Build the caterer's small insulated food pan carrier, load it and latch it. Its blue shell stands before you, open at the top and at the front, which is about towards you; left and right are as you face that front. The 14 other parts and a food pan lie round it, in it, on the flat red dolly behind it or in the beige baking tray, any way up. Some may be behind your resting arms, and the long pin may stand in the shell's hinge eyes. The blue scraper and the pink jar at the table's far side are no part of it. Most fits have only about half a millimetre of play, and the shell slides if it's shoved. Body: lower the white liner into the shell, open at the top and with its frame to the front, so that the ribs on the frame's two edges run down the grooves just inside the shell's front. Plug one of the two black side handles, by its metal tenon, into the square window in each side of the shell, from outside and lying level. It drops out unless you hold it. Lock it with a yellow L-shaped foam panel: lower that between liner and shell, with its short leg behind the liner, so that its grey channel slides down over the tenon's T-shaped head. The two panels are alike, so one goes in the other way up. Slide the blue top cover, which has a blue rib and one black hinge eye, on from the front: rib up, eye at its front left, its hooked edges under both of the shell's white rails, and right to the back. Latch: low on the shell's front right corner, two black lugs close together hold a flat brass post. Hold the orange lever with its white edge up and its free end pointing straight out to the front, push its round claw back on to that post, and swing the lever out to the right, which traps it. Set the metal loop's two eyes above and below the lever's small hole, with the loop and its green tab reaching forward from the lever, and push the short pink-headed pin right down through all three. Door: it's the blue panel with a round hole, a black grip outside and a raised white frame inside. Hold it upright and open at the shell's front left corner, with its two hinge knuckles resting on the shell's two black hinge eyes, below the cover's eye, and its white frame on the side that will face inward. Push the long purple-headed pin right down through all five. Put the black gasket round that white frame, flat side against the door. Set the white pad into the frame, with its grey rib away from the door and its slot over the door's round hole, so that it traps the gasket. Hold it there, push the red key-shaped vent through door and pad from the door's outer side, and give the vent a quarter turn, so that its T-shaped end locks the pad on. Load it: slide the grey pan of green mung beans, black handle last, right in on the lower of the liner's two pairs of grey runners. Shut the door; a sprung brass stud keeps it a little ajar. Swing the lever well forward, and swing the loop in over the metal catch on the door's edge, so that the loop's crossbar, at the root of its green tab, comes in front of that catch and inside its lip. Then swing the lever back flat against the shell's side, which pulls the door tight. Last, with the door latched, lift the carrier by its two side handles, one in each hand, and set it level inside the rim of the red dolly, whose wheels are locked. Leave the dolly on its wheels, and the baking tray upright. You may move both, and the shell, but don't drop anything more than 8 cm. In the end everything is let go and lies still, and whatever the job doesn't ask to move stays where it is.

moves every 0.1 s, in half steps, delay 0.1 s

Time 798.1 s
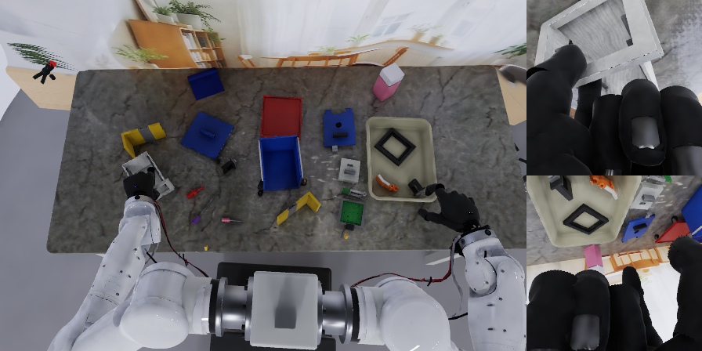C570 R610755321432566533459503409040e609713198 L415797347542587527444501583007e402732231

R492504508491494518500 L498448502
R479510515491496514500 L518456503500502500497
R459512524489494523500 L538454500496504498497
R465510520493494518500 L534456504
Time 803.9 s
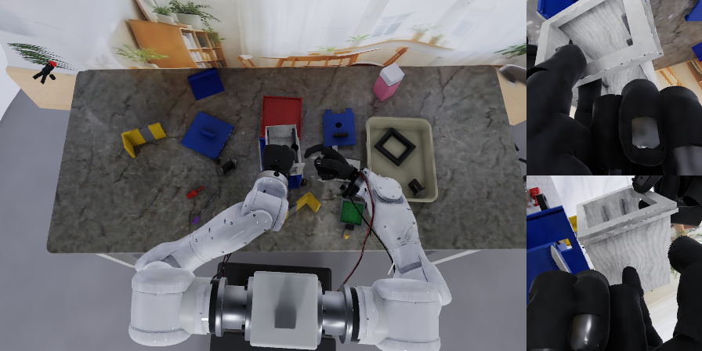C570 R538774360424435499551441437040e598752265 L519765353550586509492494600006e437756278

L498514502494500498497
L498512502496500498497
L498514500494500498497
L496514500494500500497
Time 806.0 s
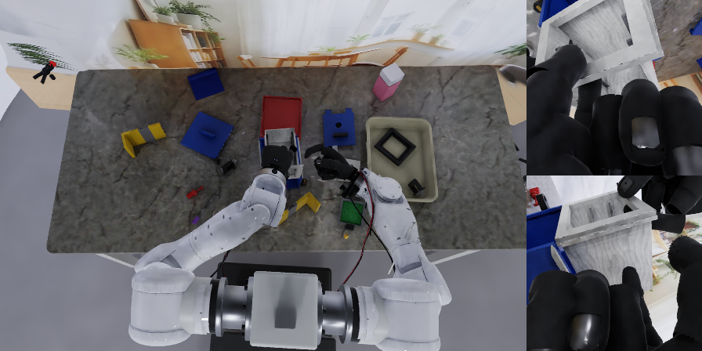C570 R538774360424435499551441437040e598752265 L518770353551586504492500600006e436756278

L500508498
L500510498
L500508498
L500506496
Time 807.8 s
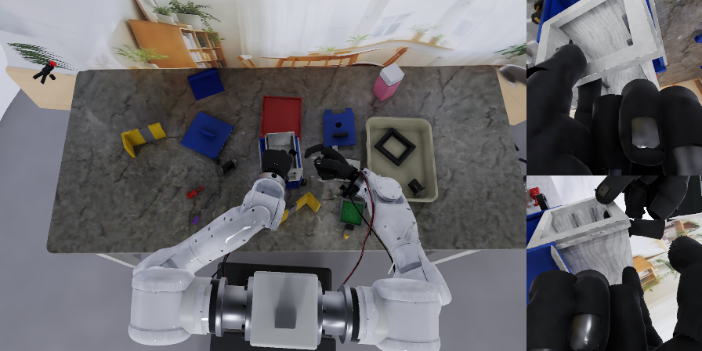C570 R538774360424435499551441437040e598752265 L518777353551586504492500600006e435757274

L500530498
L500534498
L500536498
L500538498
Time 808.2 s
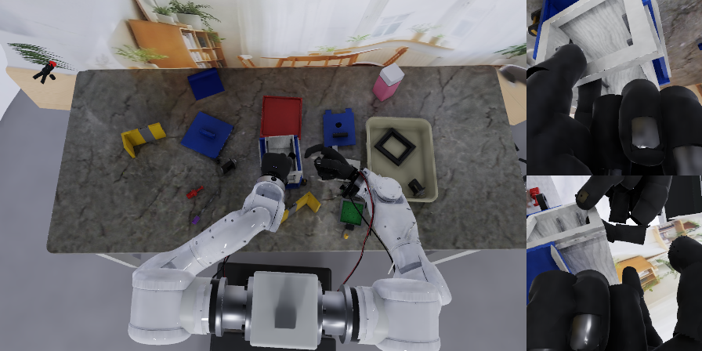C570 R538774360424435499551441437040e598752265 L518783353552586505492499600006e435758272

L500534498
L500528498
L502522500
L502514500
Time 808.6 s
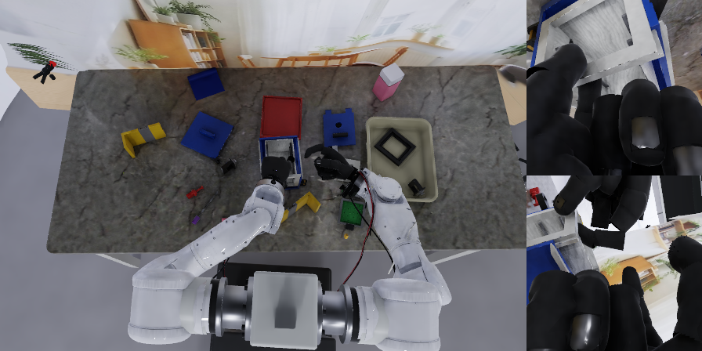C570 R538774360424435499551441437040e598752265 L518789353551586504492499600006e435758270

L502510500
L502512500
L502514500
L502514500
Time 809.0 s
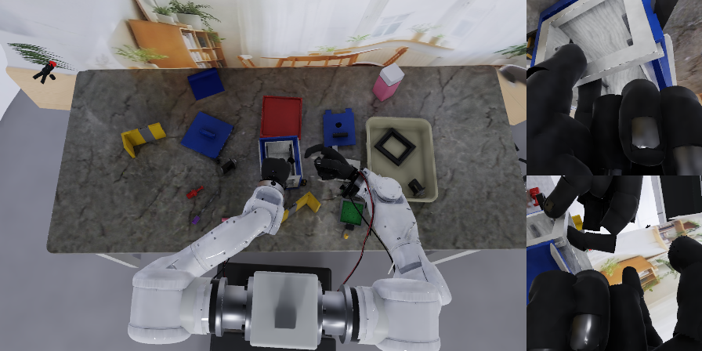C570 R538774360424435499551441437040e598752265 L518792353551586504492500600006e435758269

L502512500
L502506500
hold
hold
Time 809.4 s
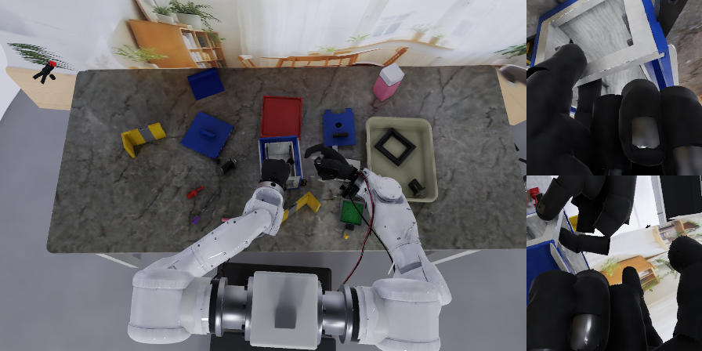C570 R538774360424435499551441437040e598752265 L518794353551586504492499600006e436758269

hold
L502500498500502500515
L502500498500502500515
L502500500500500500508
L500500502
hold
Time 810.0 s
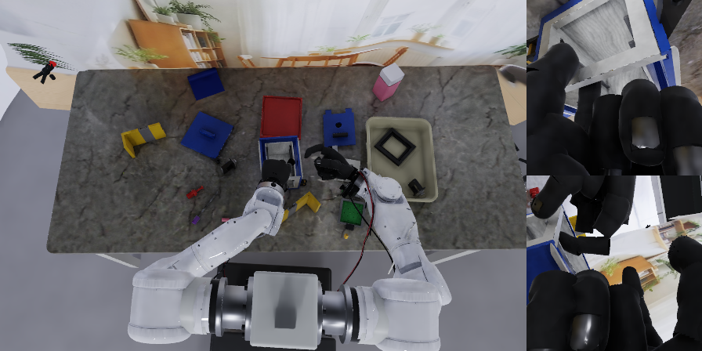C570 R538774360424435499551441437040e598752265 L518794353551586504493500600014e436758269

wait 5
R498502494511494487487 L498476500500500500511
R495506488521490477487 L498452500500500500511
R498504490525488475500 L500438504502500500506
R496502490525488475500 L500440506
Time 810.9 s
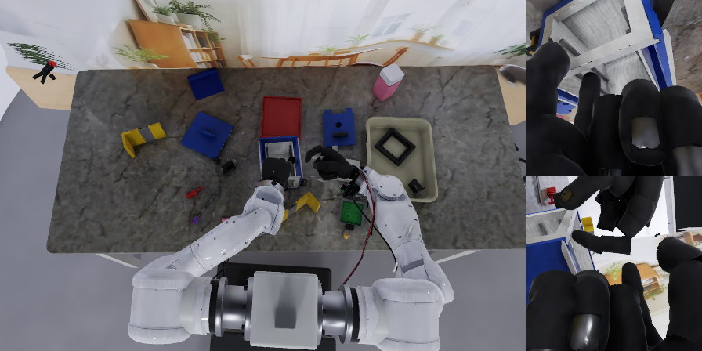C570 R537776358417445489547442433027e600751267 L518789353551586504493500600024e435758269

R496502490523490475500 L470464507506490492500
R498502490521490477500 L438488509509480486500
R498500492515492483500 L438510501506482490500
R498500494515494485500 L442512501506484492500
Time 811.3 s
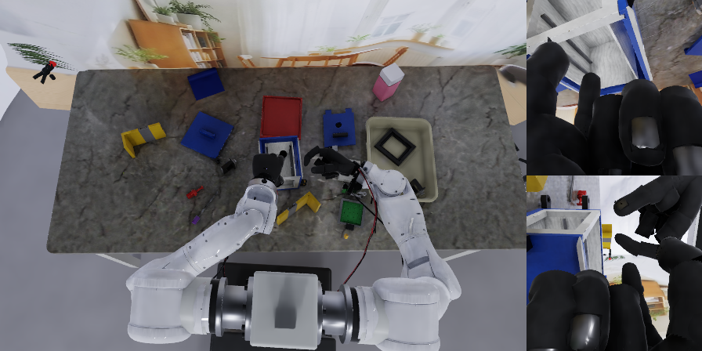C570 R536777356411462475543445428027e603749268 L511783354556582512484496599024e431757266

R496502490517492481500 L434512503505480488500e487502431
R498500492515492483500 L436514503506482490500e497502430
R498498494515492485500 L436518499504482490500
R496502492517492483500 L430516501505480488500
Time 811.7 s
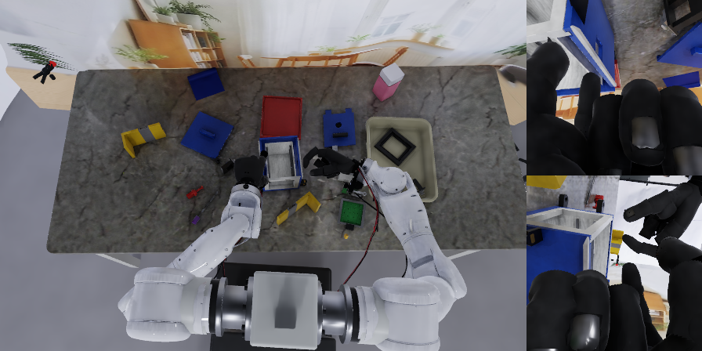C570 R536778355409477467540448425027e605747269 L499784355560577524472493596024e428757255

R496500492515492483500 L430516503506480490500
R496500490515492483500 L432524503506482490500e511496439
R496502490517492481500 L430530505506480490500e521498439
R496502490517492483500 L434536501502480490500
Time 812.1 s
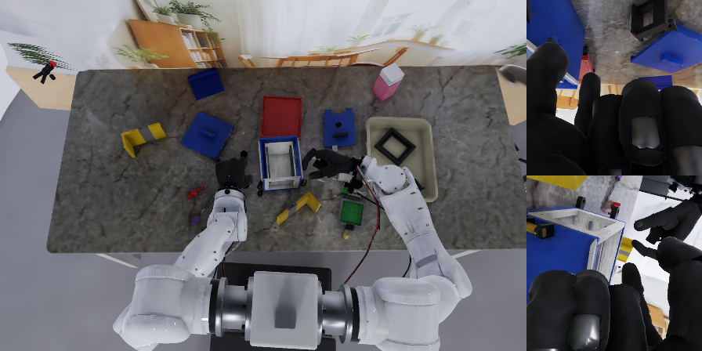C570 R535779353409493460538452421027e608745269 L486787357562570536459490590024e428756245

R498500492517492483500 L436536503504482490500
R498500492517492483500 L434538505506482490500
R496498492515492483500 L436540505504484490500
R494502490517492481500 L442544507505482488500
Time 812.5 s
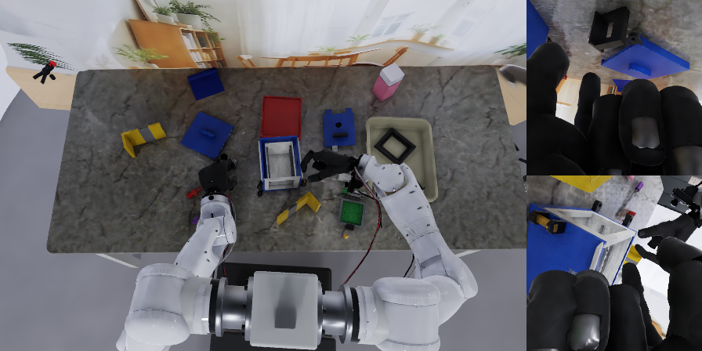C570 R534780351411510455537457418027e610743268 L474793358562563547447490584024e432756237

R495502488521490479500 L442548511507478488500
R496500490515492485500 L458542506504482492500
R496500490515492483500 L475548513505480488500
R495504488521490477500 L485560523509474484500
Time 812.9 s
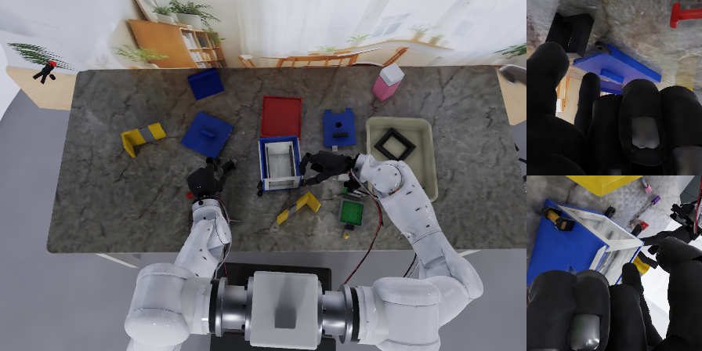C570 R534781349417527452536462415027e612742268 L464802360560555558435491575024e438757235

R496498490513492485500 L491544514504484490500
R494500490513492485500 L496514506
R495506488521490477500 L496498504
R491500484525488477500
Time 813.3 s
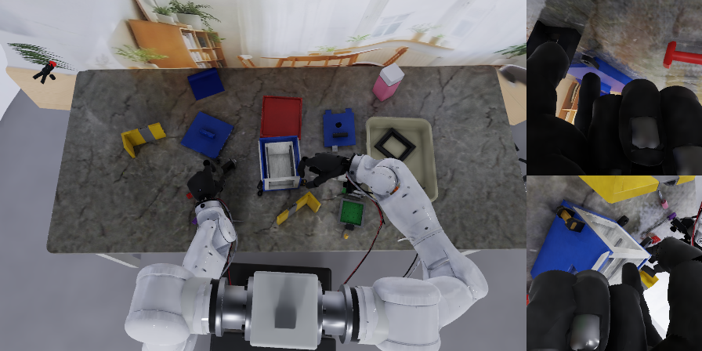C570 R533782347425545452537468413027e614740268 L463808362557550565428493569024e445759236

R491502484525488475500
R491504482523488475500
R489504483523488475500
R491504482523488475500
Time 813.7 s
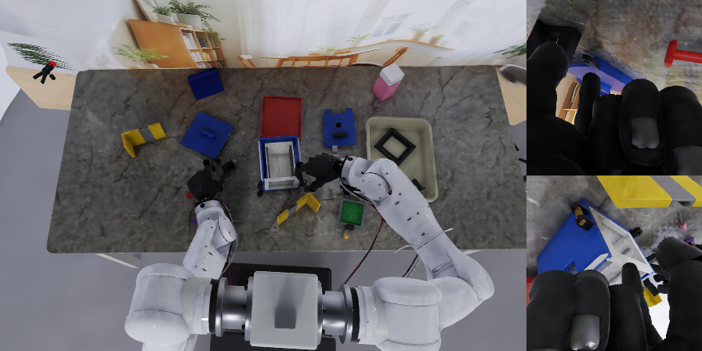C570 R532783345440567456539476411027e616738267 L463808363557550565428493569024e445759236

R491504480523486477500
R491504482523486475500
R489504483523488475500
R489502483523488475500
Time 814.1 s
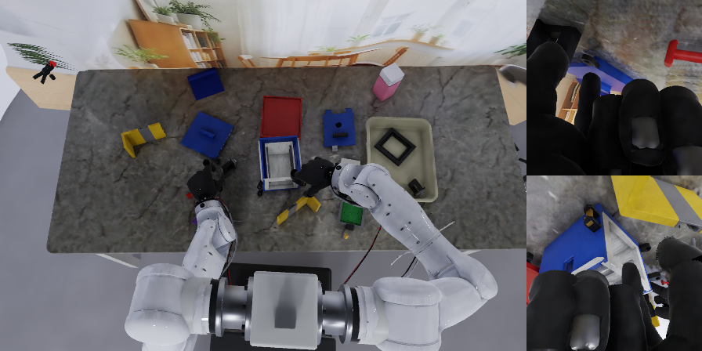C570 R531785342458584465543484411027e617737266 L463808363557550565428493569024e445759236

R489504481523488475500
R489502483523486477500
R487504481523486477500
R489504483523488475500
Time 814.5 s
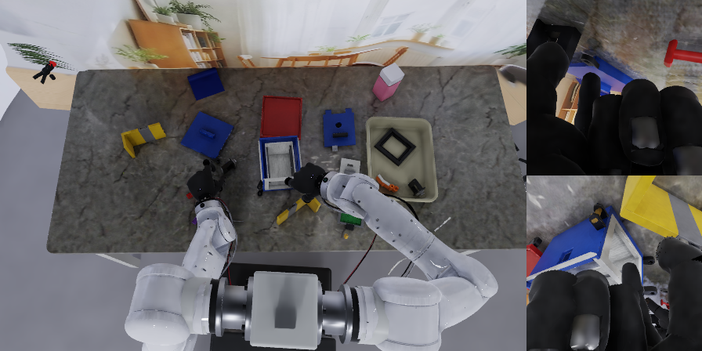C570 R530787339478595478548491413027e617737266 L463808363557550565428493569024e445759236

R487504479523488475500
R487504481523486477500
R485506479521486477500
R487506481521488477500
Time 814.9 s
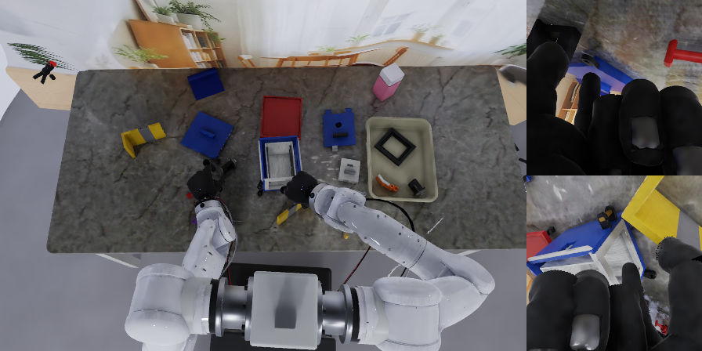C570 R529788337499600495554496416027e616738267 L463808363557550565428493569024e445759236

R485504481521488479500
R489502485513492485500
R489504485511492485500
R491504488519490481500
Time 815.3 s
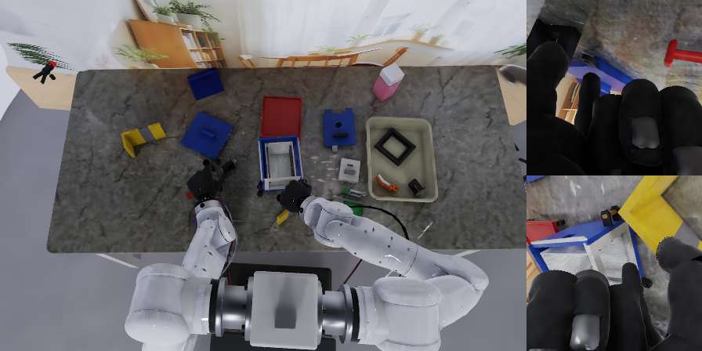C570 R528789334514599508559499419027e614740267 L463808363557550565428493569024e445759236

R489504485513492487500
R493504488502496496500
R498500494
hold
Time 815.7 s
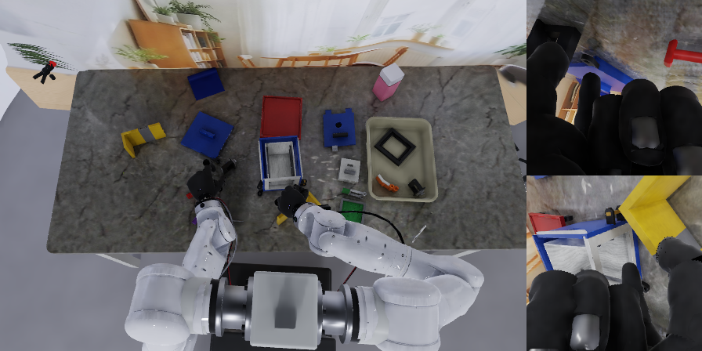C570 R527790332521596516562500422027e613741267 L463808363557550565428493569025e445759237

hold
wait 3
R502520504500500500489 L506512510500500500490
R506536508500500500489 L513522517500500500490
R508538504 L515520517
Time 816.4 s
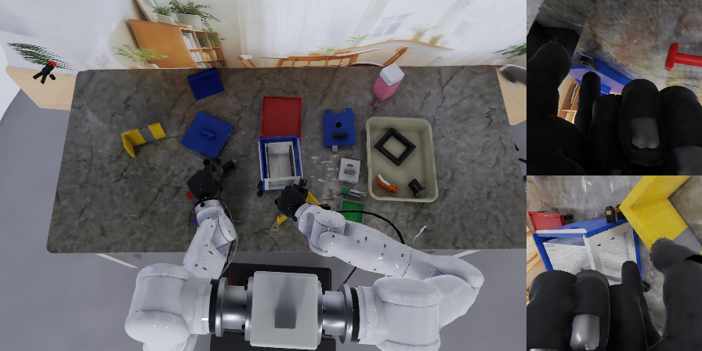C570 R526791333520596517563500422018e613741267 L463810364557550565428493569020e445759238

R504532500 L517514515
R502530498 L517508513
R500528498 L517504513
R500522498 L513502511
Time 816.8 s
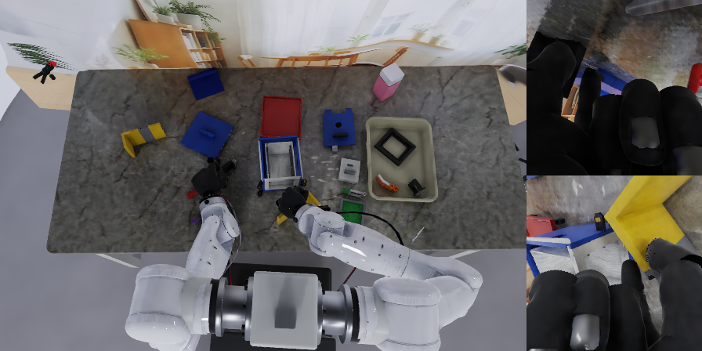C570 R527797334521596517563500422016e613742266 L466813367557550565428493569017e448761242

R500512498 L510502510
R500506498 L512500509
R500504498 L514498509
L515498511
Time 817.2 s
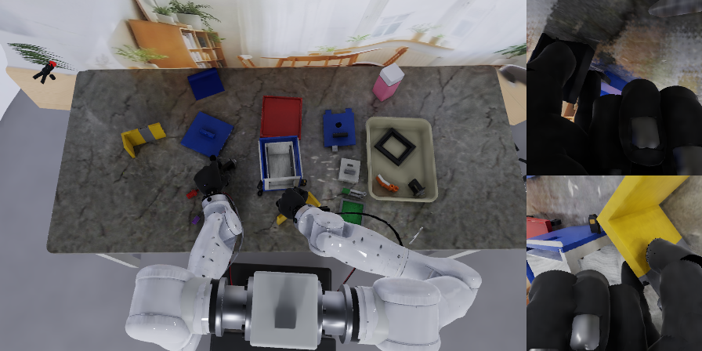C570 R527799334521596516563500422016e612742266 L467813369558550565428493569017e449761244

L508500506
L504500502
hold
hold
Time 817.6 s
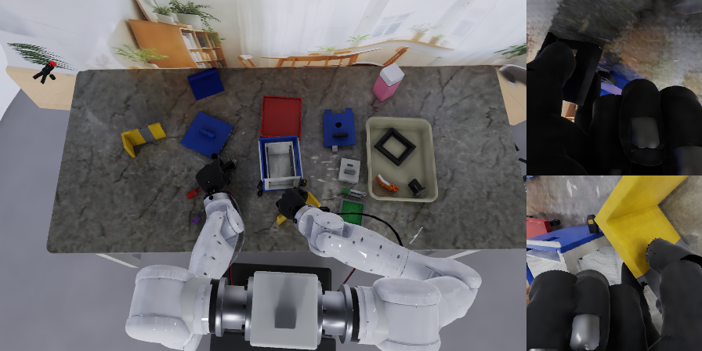C570 R527799334521597516562500422016e612742266 L468813370558550565428493569017e450761245

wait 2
R500500500502500500485 L502500500500500500483
R500500500502500500485 L502500500500500500483
R500500498500500500495 L502500500500500500493
R500500500500500500495 L502500500500500500493
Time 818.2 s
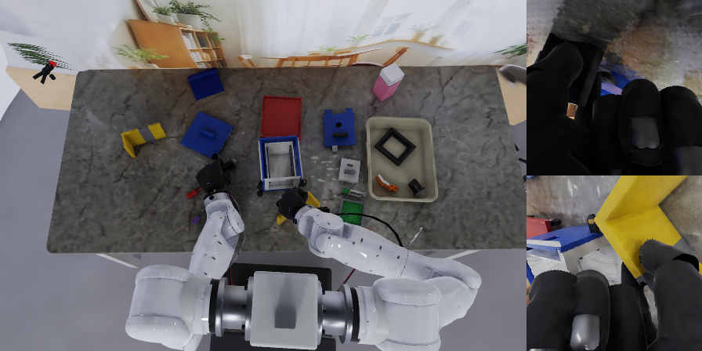C570 R527799334521596517562500422009e612742266 L469813370558550565428493569010e450761245

R500500500500500500495 L500500500500500500493
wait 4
R502468500 L500472500
R502436500 L498442498
R484422499504494502495 L500440500500504498493
R469428489508486504495 L502456498496506494493
R473452489506490504495 L500474498496504496493
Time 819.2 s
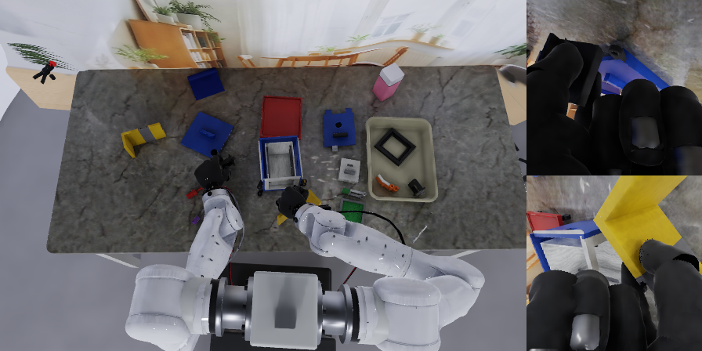C570 R526789332520596517565500424009e613741267 L469804370559550563429495570010e447761243

R469462483506486502495 L500486498492506492493
R455460474506480504495 L500498498485512487493
R445454471508476506495 L496494502485514487493
R444452495508472504495 L498492504483514489493
